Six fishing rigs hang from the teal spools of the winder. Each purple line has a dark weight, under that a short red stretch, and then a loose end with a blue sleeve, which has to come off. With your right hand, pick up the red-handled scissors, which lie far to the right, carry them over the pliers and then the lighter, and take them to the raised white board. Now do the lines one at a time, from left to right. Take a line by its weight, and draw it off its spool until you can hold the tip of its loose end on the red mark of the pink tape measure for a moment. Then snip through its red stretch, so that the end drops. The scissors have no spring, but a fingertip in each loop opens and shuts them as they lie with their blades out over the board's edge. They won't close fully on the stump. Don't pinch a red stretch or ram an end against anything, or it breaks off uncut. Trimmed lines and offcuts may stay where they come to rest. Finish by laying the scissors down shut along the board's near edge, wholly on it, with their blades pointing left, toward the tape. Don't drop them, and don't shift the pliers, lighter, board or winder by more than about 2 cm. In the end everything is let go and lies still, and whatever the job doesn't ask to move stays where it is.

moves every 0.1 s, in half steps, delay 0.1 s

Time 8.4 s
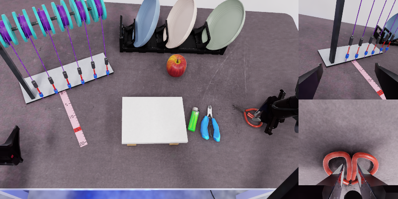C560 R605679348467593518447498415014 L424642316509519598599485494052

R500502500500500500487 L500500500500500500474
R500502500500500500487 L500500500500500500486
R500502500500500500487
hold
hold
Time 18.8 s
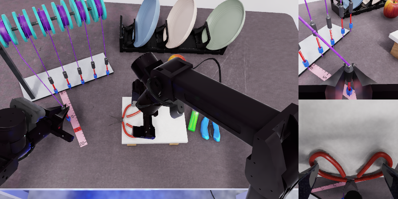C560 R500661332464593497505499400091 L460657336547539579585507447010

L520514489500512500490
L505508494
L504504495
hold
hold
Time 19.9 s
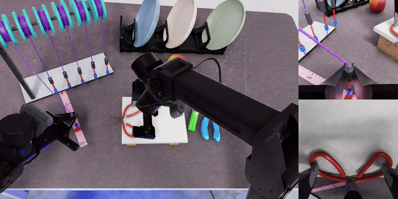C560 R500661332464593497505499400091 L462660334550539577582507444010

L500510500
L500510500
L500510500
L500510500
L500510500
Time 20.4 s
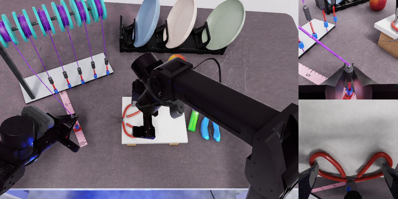C560 R500661332464593497505499400091 L463662334550538578582507444010

L498512499
L498516499
L498516496
L497516495495498503490
L497516492495498503490
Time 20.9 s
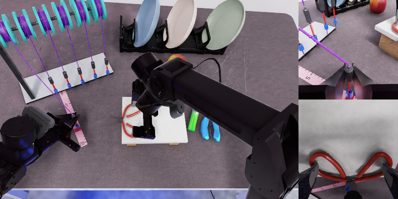C560 R500661332464593497505499400091 L463662335550536578582507444010

L500500500500500500490
hold
hold
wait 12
L500492500
L500484500
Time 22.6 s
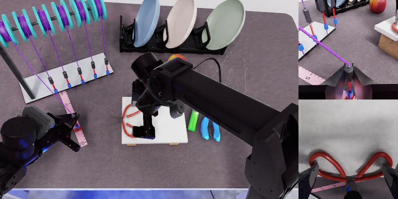C560 R500661332464593497505499400091 L463661335550537578582507444010

L523472498500508500490
L545464500500518500490
L579468497499530502490
L599478496497538503490
L590488493497532503490
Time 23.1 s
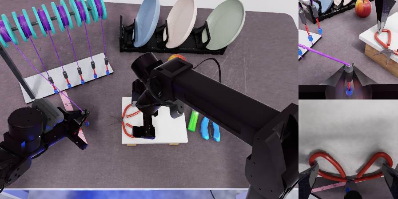C560 R500661332464593497505499400091 L476655335562539568572507431010

L576494492499522502490
L558496497500510500490
L548496502
L533494505
L524490505
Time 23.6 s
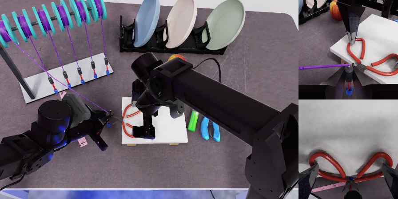C560 R500661332464593497505499400091 L490656333568542561564506424010

L512490505
L506490505
L503490505
L505490504
L502490504
L502490504
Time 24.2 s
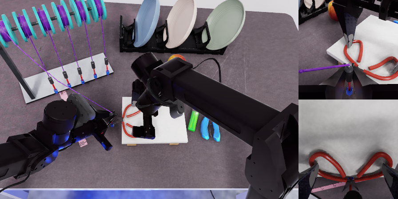C560 R500661332464593497505499400091 L491656333568541561565506424010

L503492503
L503494503
L502496501
hold
hold
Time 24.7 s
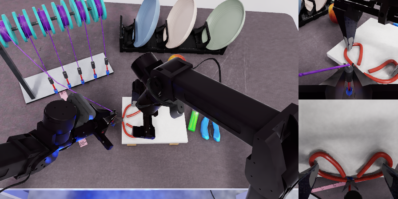C560 R500661332464593497505499400091 L492655334568540562565507424010

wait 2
R500500500500500500460
R500500500500500500460
R500496500500500500460
R499496502500500500460
R499498502502500501460
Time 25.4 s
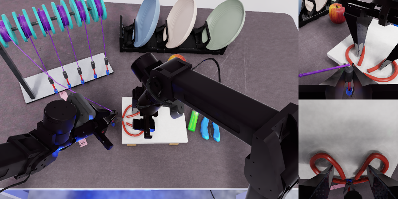C560 R500661332465594496505498400031 L492655334568540562565507424010

R499496502502500501470
R500498500500500503471
R500498500499500502471
R498498499499498502471
hold
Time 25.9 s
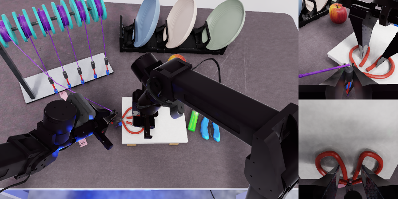C560 R500661332465594497505498400030 L492655334568540562565507425010

R496498499
hold
hold
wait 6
R500498500500500500540
R500498500500500500540
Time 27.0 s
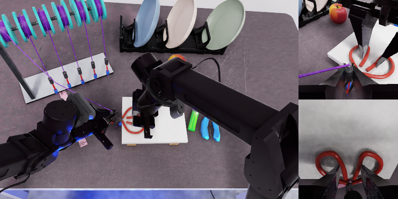C560 R500661332464593496505498400036 L492655334568540562565507424010

R500500500501502498540
R502502501501502498537
R504502501501502498523
R504502498500502497511
R504502498
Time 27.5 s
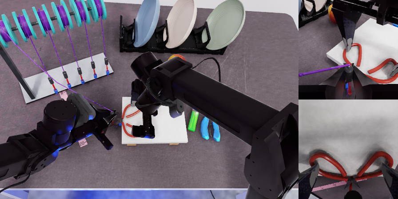C560 R499661332463593497505498400091 L492655334568540561565506424010

R504502498
R504502498
R504502498
hold
hold
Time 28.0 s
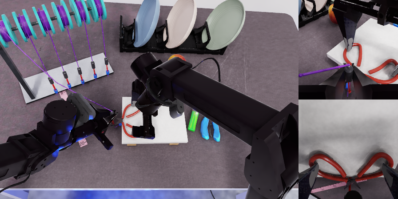C560 R500661332464593497505498400091 L492655334568540562565506424010

L489502501
L480502499
L457502497499498502490
L440502496
L415512503493482505490
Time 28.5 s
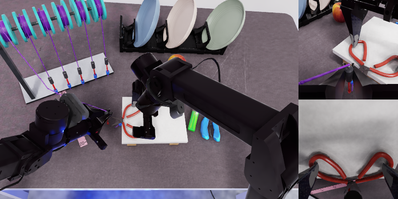C560 R500661332465594497505498400091 L484655334566540563567507426010

L401520507486468507490
L392524512482456508490
L386526515481452507490
L385528514479450509490
L385528514479450509490
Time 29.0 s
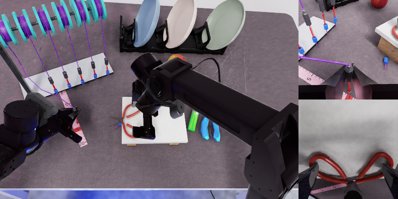C560 R500661332465594497505498400091 L458659338541551575587504450010

L383526513481450510490
L385524514482450508490
L398520520483454507490
L410520525485460505490
L445522537486474504490
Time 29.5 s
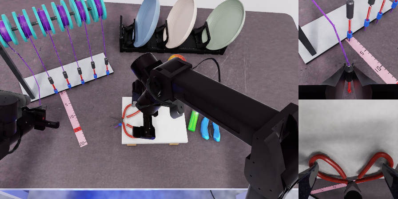C560 R500661332465594497505498400091 L432666342508564576599505485010

L475522547489488504490
L493516539493496502490
L496508529496498499490
L498500514
L498498506
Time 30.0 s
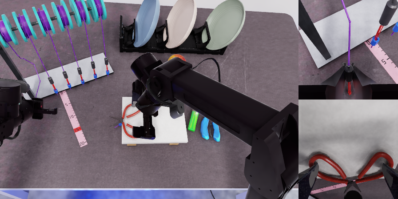C560 R500661332465594497505498400091 L429670349503569572599506490010

hold
hold
hold
hold
hold
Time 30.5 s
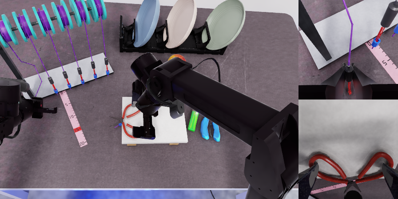C560 R500661332465594497505498400091 L428670349503569572599506490010

hold
hold
hold
hold
hold
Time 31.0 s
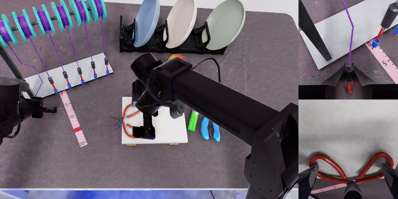C560 R500661332465594497505498400091 L428670349503569572599506490010

hold
hold
hold
hold
hold
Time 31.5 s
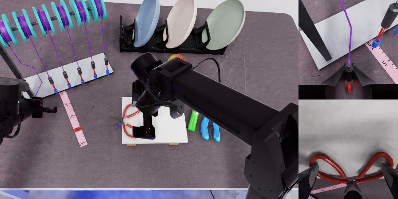C560 R500661332465594497505498400091 L428670349503569572599506490010

hold
hold
hold
L500500500500500500522
L500500500500500500522
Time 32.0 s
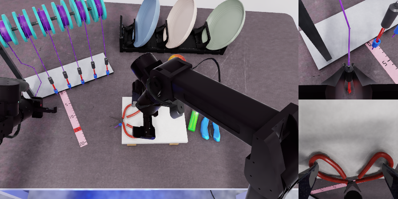C560 R500661332465594497505498400091 L428670349503569572599506490015

L500500500500500500516
hold
hold
hold
hold
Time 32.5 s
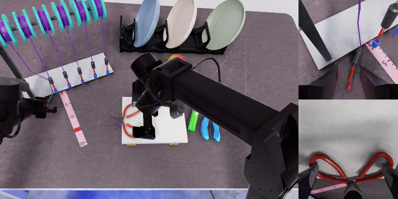C560 R500661332465594497505498400091 L428670349503569572599506490031

hold
hold
L501492490504500501500
L500484479510500501500
L507468474520500499500
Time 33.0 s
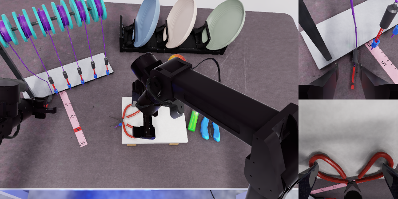C560 R500661332465594497505498400091 L429667347504566575599506490031

L514456475528500498500
L532444509534502498500
L545442539535502499500
L545448552533502499500
L539450555531502498500
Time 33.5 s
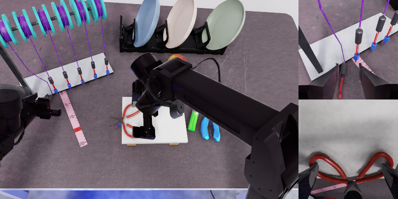C560 R500661332465594497505498400091 L438655352508546589599507488031

L522478554520500499500
L511502552508498499500
L501510538
L499504526
L500498513
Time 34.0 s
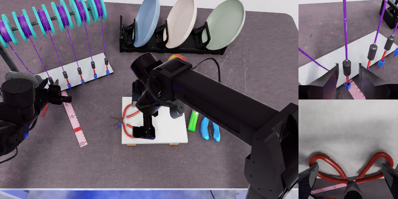C560 R500661332465594497505498400091 L441656361508541591599507488031

L499498504
hold
hold
L499498502502500501469
L499500502502500501469
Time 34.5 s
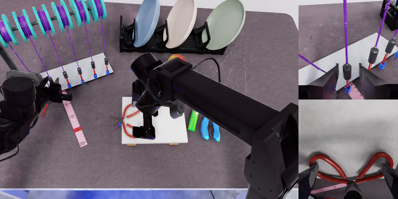C560 R500661332465594497505498400091 L441656362508541591599507488017

L499500502502500501483
L500500500502500501490
L498500499500500500490
L498502499500500500490
hold
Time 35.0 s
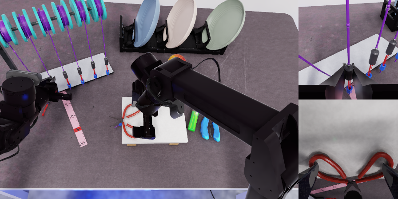C560 R500661332465594497505498400091 L440655362507540591599507489010

hold
L500500487
L498500475
L511504451500508500490
L522506435500516500490
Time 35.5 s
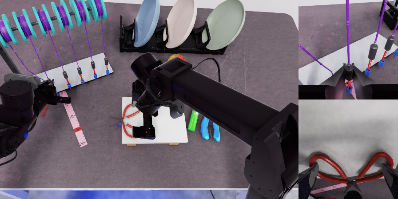C560 R500661332465594497505498400091 L441655355510539591599507486010

L547512430499532502490
L567518431497544500490
L577520432497550500490
L579520431497550500490
L568520440497544500490
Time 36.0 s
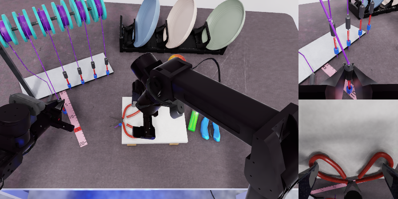C560 R500661332465594497505498400091 L456658339539539583589507455010

L556524448497536500490
L533526468500522500490
L517526483498512499490
L508520494
L505516494
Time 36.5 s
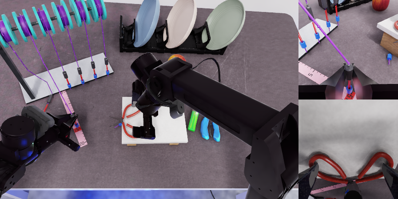C560 R500661332465594497505498400091 L462662335549538579583507445010

L502516494
L502516491
L501516490493502502490
L501516490493502502490
L501516490493502502490
L501516490493502502490
L501516490495502503490
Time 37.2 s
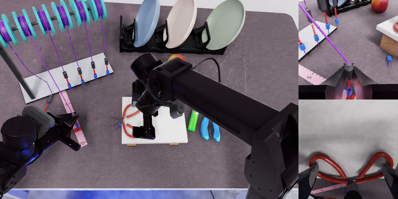C560 R500661332465594497505498400091 L463662335549537579583507445010

L499514492
L498514493
L497514495
L495512496
L495512496
L495512496
L495512496
L495504496
L495494496
L521480494496508502490
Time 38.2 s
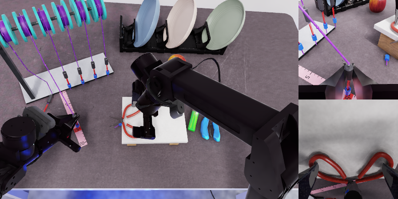C560 R500661332465594497505498400091 L463662334550539577582507443010

L546466495499516502490
L582456497503530497490
L605448501508540494490
L598454503508534494490
L584460504510524495490
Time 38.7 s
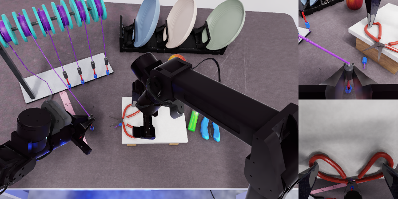C560 R500661332465594497505498400091 L481659331565545562567505426010

L567466511511512494490
L558468516511504494490
L544468517509500492490
L532464518511498491490
L521464515511498491490
